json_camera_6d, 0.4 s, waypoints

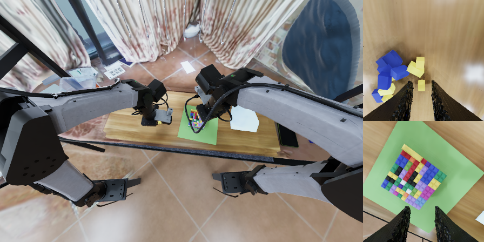R 107 -22 508, -8 26 96, 92 -35 17, 32. L -142 6 581, -2 39 92, -5 92 -39, 25. Camera 555, 2 -40 -92
{"right": {"position": [0.107, -0.022, 0.508], "rotation": [-0.383, -0.899, 0.211, 0.920, -0.353, 0.170], "gripper": 0.032}, "left": {"position": [-0.142, 0.006, 0.581], "rotation": [0.999, 0.051, 0.000, -0.047, 0.918, -0.394], "gripper": 0.025}}

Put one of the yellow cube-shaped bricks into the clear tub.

{"right": {"position": [0.107, -0.022, 0.508], "rotation": [-0.385, -0.898, 0.212, 0.920, -0.354, 0.170], "gripper": 0.033}, "left": {"position": [-0.143, 0.006, 0.584], "rotation": [0.999, 0.050, 0.002, -0.045, 0.917, -0.395], "gripper": 0.002}}
